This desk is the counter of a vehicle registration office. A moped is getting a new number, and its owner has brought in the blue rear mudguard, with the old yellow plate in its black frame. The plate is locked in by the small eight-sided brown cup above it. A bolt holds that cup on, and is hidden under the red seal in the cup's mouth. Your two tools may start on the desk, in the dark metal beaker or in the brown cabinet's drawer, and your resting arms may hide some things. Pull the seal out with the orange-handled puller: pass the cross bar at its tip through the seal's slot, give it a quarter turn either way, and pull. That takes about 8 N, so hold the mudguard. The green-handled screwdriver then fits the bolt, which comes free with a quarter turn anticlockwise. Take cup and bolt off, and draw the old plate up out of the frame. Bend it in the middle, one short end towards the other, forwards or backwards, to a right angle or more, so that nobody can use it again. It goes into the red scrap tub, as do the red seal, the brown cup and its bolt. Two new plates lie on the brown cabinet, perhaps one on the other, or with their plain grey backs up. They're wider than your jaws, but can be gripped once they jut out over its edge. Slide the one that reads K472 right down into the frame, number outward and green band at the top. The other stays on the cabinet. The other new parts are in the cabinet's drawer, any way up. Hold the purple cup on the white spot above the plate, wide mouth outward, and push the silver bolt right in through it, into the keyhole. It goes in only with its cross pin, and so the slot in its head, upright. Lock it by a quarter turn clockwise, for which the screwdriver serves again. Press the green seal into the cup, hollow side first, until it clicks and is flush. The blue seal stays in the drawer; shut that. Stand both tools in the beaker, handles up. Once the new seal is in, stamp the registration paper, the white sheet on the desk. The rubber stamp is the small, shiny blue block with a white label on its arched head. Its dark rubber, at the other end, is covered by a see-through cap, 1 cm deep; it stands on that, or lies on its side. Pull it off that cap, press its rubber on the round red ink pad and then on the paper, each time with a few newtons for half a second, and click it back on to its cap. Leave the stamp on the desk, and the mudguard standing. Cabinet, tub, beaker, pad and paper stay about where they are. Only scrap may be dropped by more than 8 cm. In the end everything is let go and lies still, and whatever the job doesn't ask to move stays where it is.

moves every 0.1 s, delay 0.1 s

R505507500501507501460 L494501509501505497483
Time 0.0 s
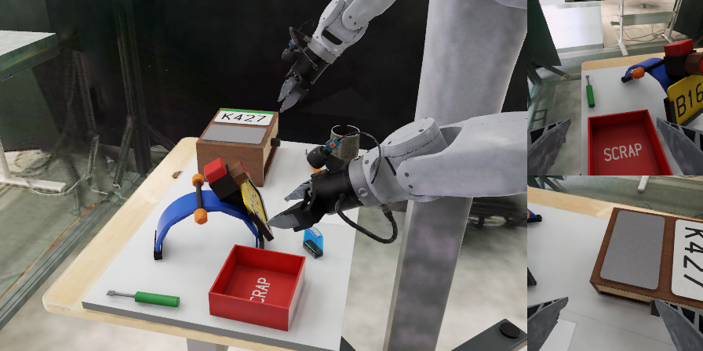C529 R509616547442581497497502600079e604517573 L506616423424556532539501592079e610546361

R510515500501515501460 L488502518502511494483
R520528495501524501470 L475499529503518492491
R525535495502531503489 L468500538504523490500
R530541489501532502500 L461497541504525490500
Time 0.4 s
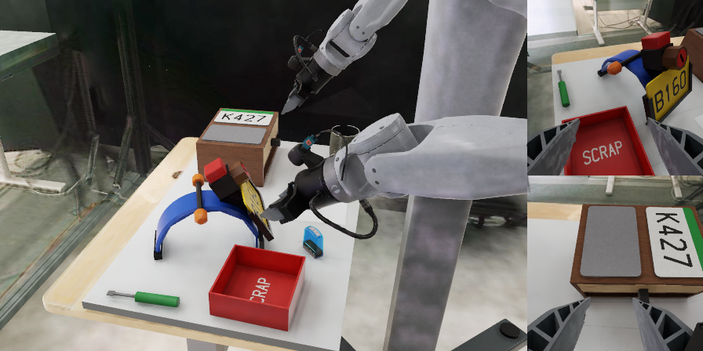C529 R514623550441578522532497595035e602525571 L500618436444564552560488579062e596553359

R529542488501533502500 L461498541504526489500
R527541489501533503500 L460497540504525490500
R526541488500533503500 L460498539504524490500
R526540490501533503500 L462499541504525489500
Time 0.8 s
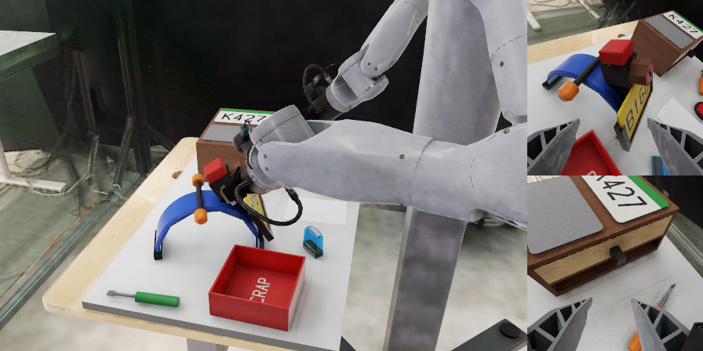C529 R525637550453574549570497572035e599543564 L490619451476567570579472554062e567561360

R525539490502533503500 L460499541503525489500
R522535490501529502500 L464498537503521490500
R518530491501525502500 L467498532503517492500
R512521494501518502500 L477499523502513494500
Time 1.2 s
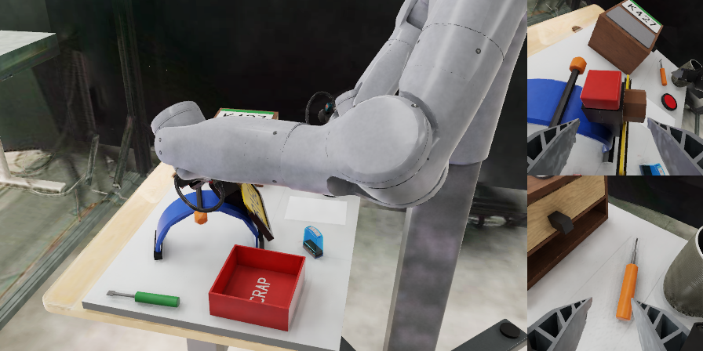C529 R535651549477570567594498534035e595561552 L479620466512563576586455524062e535561375

R508515494500512501500e505519476 L483498517501509496500
R504507498500506501500e508511484 L490499508500504498500
R505505497499503500500 L495499504
R502502499
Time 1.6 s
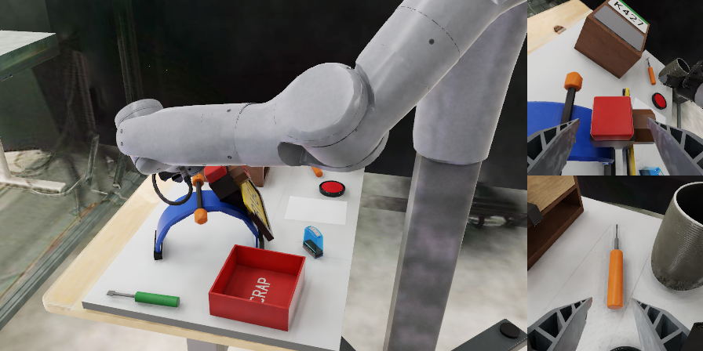C529 R538656547486570571598500519035e596567544 L473620472524561575585450514062e522557388

hold
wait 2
R500507505 L501504505
R499514510 L503508511
R499520518 L505511514
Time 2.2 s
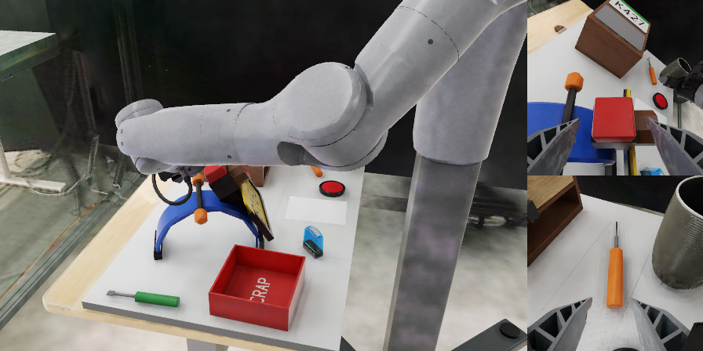C529 R537659549486570570598501519035e596568543 L473621474524561575585450514062e522557389

R498524522e502508488 L505512513
R498520520e503508487 L504508508500499500460
R502517513 L503504503500499500460
R501511508 L503502499500500499460
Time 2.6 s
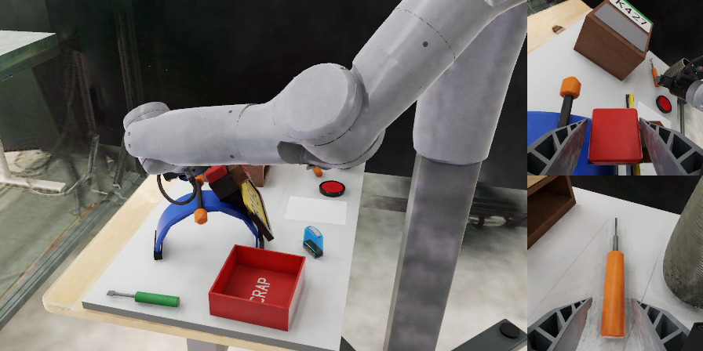C529 R536667557486569570598501519035e596570540 L474623477523561576586451514042e522559392

R500507507 L502502498500500499460
R499503503501500499465 L502502498500500499460
R498501501501500499465 L502502499500500499460
R498500498500499500479 L502502499
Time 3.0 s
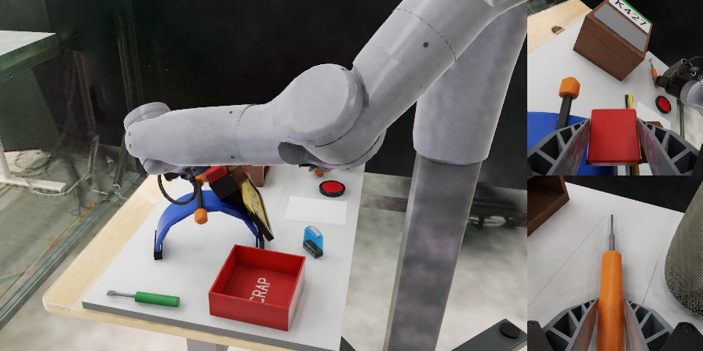C529 R536668559487569571598500518020e596570539 L474623477523561576586450514042e522559392

R499500498499499500481 L502502498
R500500499499500500481 L502502498
R501500500500500500481e504502497 L502502499
Re504502496 L502502499
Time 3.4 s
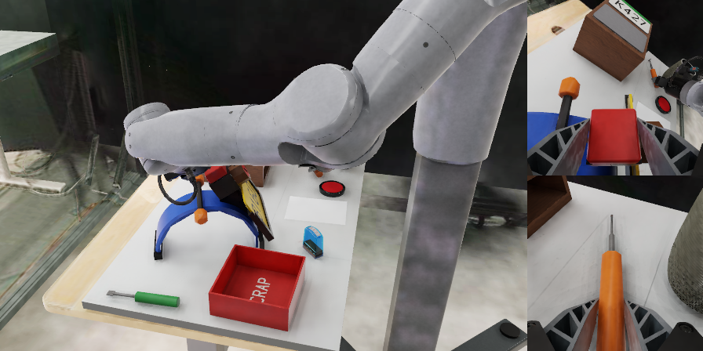C529 R536668559486569571598500519020e596570539 L474623477523561576586450514042e522559392

R501501498 L502502498
L502502498
L502502499
L502502499
L502502498
L502502498
L502502499
L502502499
L502502498
L502502498
R500488500 L502502498
R500476500 L502502499
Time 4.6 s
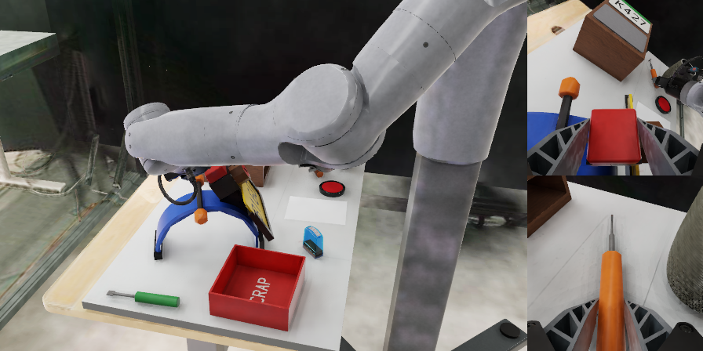C529 R536667558487569571598500519020e598569540 L474623477523561576586450514042e522559392

R499461499497500502490 L502502499
R499452496495500504490 L502502499
R496458483485500510490 L502502498
R494469470475500516490 L502502498
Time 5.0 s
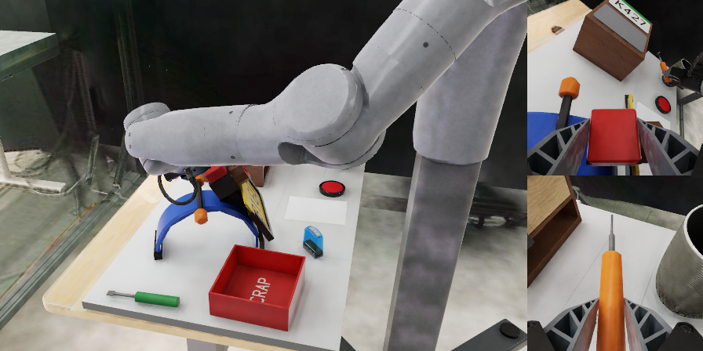C529 R534651553482577562598509518020e604562549 L474623477523561576586450514042e522559392

R495472467472500518490 L501502499
R497473466471500518490 L501502499
R498474466471500518490e538466511 L501502499
R499475466472500517490e536468506 L501502499
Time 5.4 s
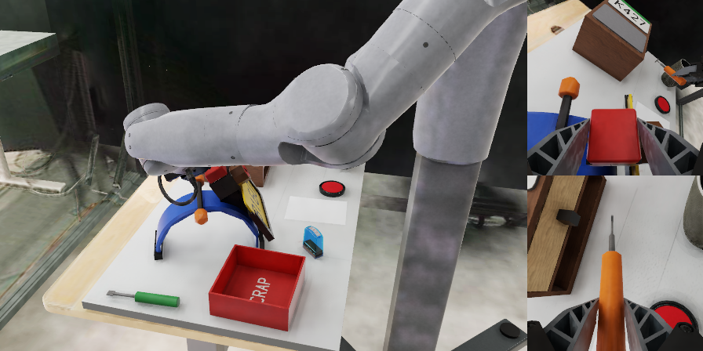C529 R530640537457587523590543506020e617549556 L474623477524561576586450513042e522559392

R501477464472500516490 L501502499
R500477464471500517490 L501502499
R500477464471500517490 L501502499
R501478464471500516490 L501502499
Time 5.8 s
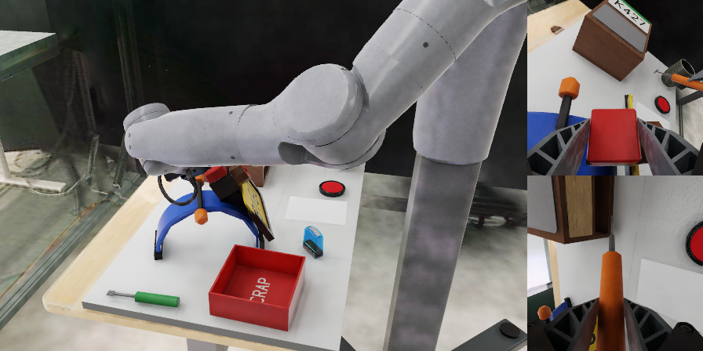C529 R527629520435574486576563483020e628540556 L474623477524561576586450513042e522559392

R500479464470501516490 L501502499
R498479465470502516490 L501502499
R496478465470502517490
R494478463470501517490
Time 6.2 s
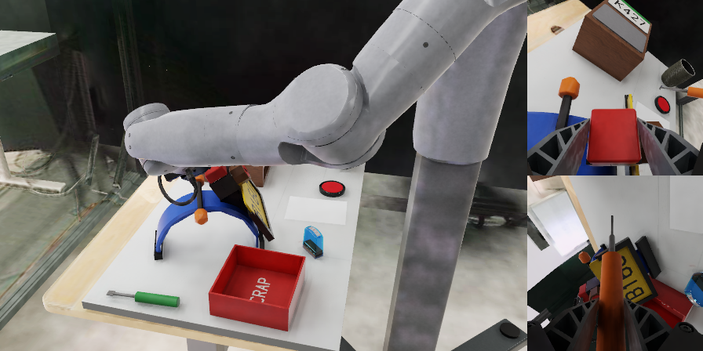C529 R526619506421547461561566457020e634541551 L474623477524561576586450513042e522559392

R492477464470501517490
R491475464470502518490
R490478465471502517490
R488480465472501517490
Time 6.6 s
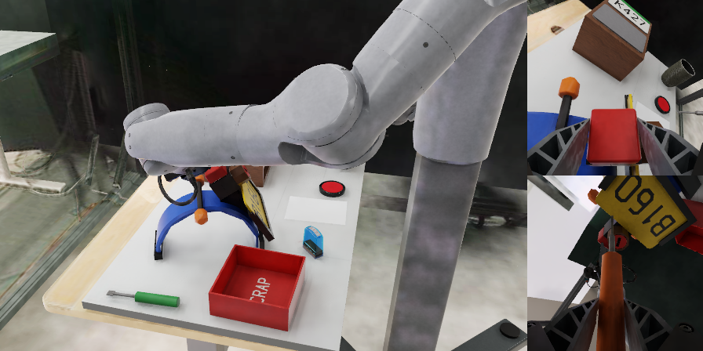C529 R524608490414505449545554429020e634553541 L474623477524561576586450513042e522559392

R483492478483501511490
R479503488492501504490
R482505495497501501490e482512499
R487504497e485507504
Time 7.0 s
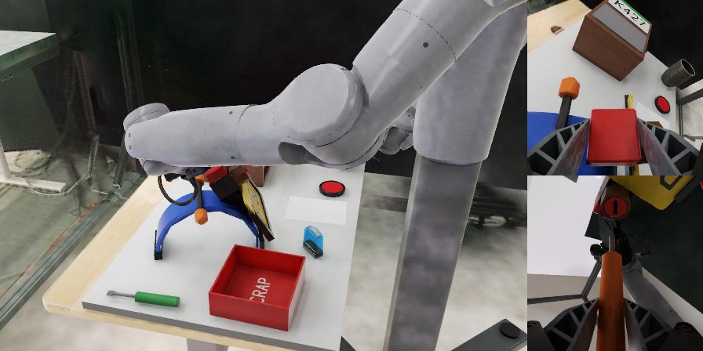C529 R517606482414483452538542417020e629564531 L474623477524561576586450513042e522559392

R494503499
R497501501
hold
hold
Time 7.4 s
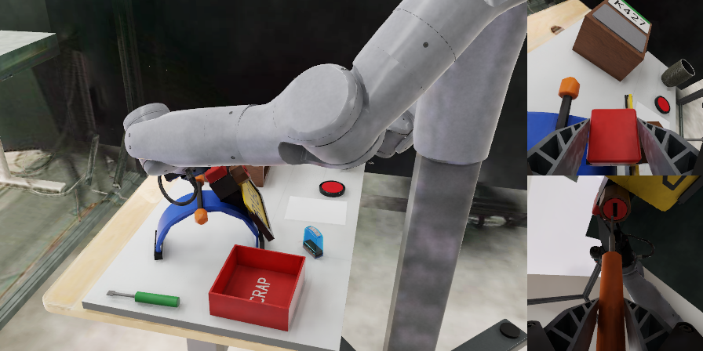C529 R515607481414483452538542418020e625565532 L474623477524561576586450513042e522559392

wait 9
R496503498501499499490
R492506497502498497490
R491505498501499498490
R492503498
R494502498
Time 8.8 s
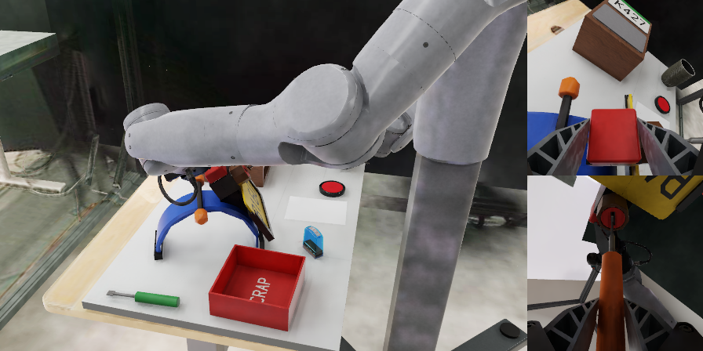C529 R512609481414487450540543419020e623566533 L474623477524561576586450513042e522559392

R495501498e494501504
R497501499e495500505
R499501499
R499500500
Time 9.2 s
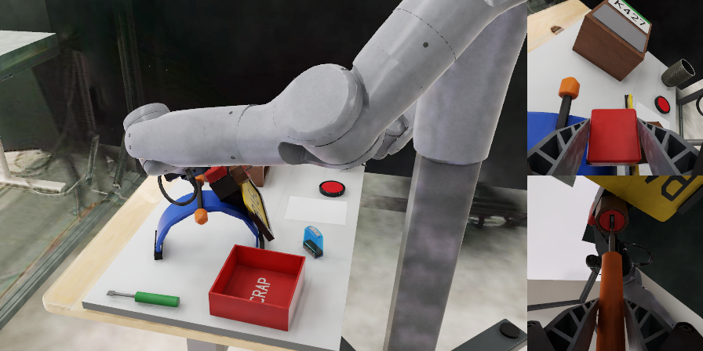C529 R511610480414486450540542419020e621567533 L474623477524561576586450513042e522559392

R498500501
R498500501
hold
R500500499
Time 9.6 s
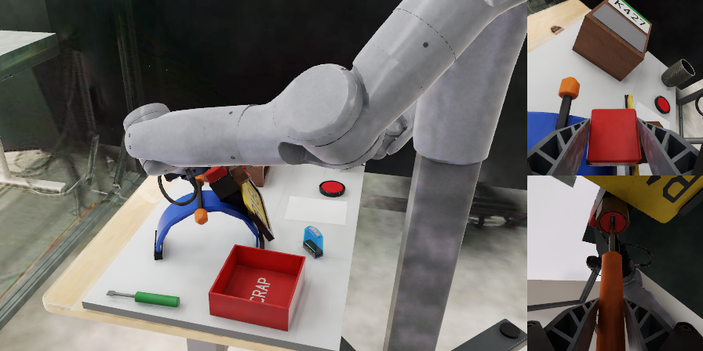C529 R511610480414486451540542419020e621567533 L474623477524561576586450513042e522559392

R500501498
R499501498
R499500499
R497501499
R495502499
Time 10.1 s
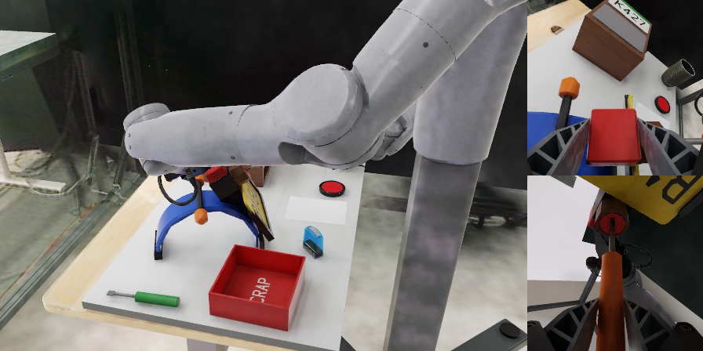C529 R510611480414486451540542419020e620568533 L474623477524561576586450513042e522559392

R496501499e495501503
R498500499e497499504
hold
hold
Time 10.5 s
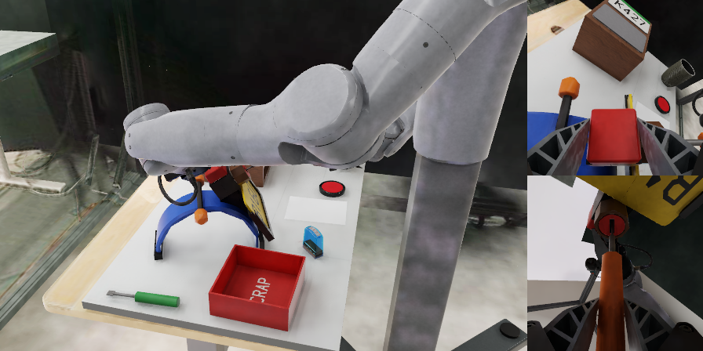C529 R509611480414486450540542419020e619568534 L474623477524561576586450513042e522559392

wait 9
R501500499508496500490
R501500499515492501490
R501499499524485504490
R501500499531481505490
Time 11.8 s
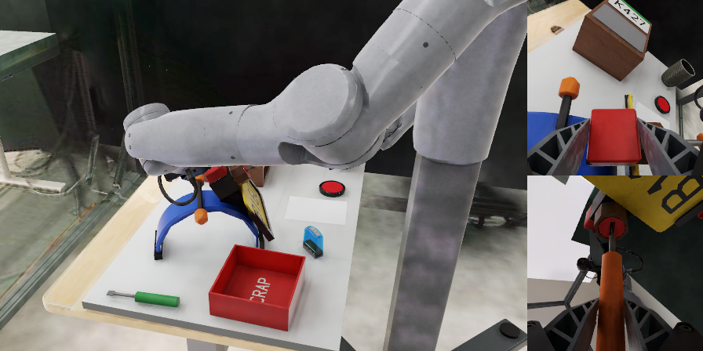C529 R509611479420496440547558434020e617565539 L474623477524561576586450513042e522559392

R502501500533480505490
R502501500533480505490
R502501500534480505490
R502500500533480505490
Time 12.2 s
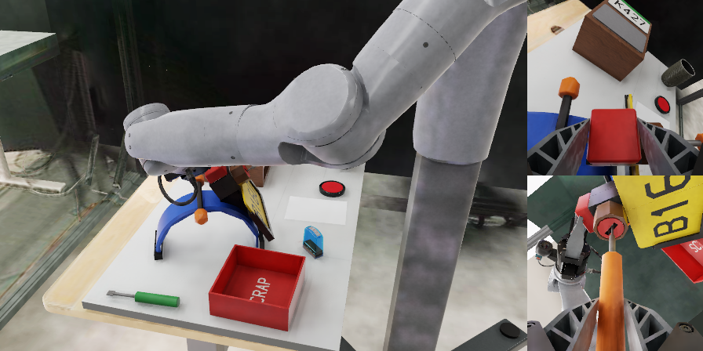C529 R510612479437521425554581477020e613559550 L474623477524561576586450513042e522559392

R502500501533480505490
R502500501533480505490
R502500500529482504490
R501499500524484504490
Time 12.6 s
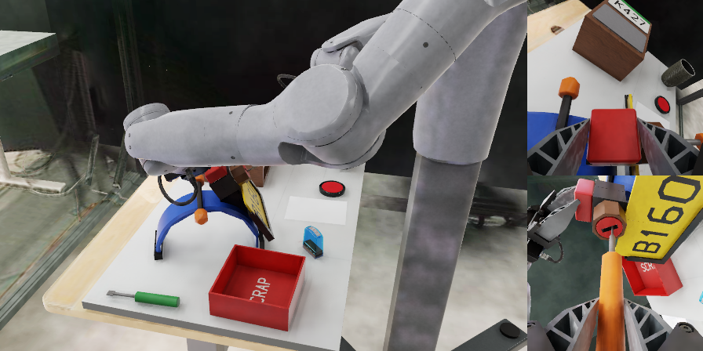C529 R511614479458557429546581537020e605553558 L474623477524561576586450513042e522559392

R500499499517489503490
R500498499512493502490
R502497498505496501490
R503496498
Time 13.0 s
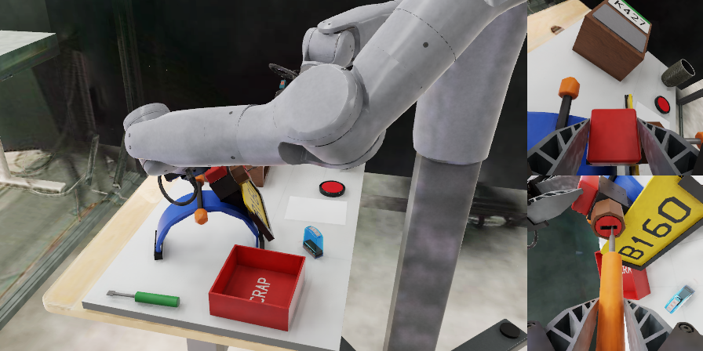C529 R511614480464568436538573557020e601552559 L474623477524561576586450513042e522559392

R507495500
R510494501
R515494501
R516493501
